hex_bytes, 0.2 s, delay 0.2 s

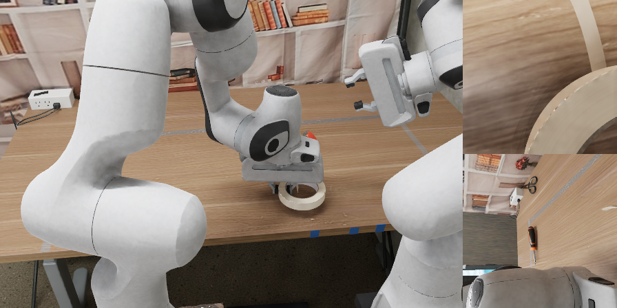R 267 469 858, -88 43 21, 44 90 -2, 50. L 122 734 848, 6 100 0, 99 -6 -14, 20. Camera 773, -1 59 81, 100 1 0

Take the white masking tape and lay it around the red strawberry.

80080080080080080056B83082670A6447DA82AFFF
